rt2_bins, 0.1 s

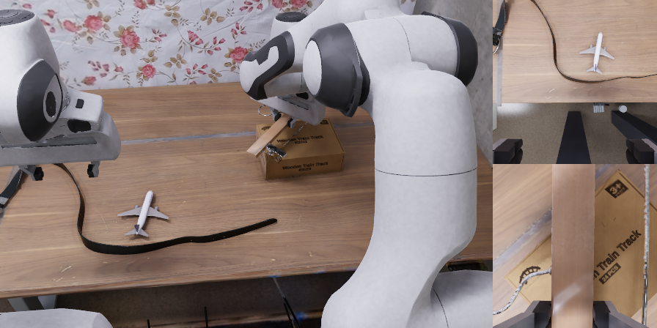R 665 -195 131, 3 -1 -100, -65 -76 -1, 28. L 334 243 314, 2 0 -100, -2 -100 0, 78. Camera -263 -1 875, 72 -8 -69, -10 -99 0

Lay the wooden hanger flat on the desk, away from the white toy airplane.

0 130 122 127 128 128 131 227 128 128 128 128 128 128 0
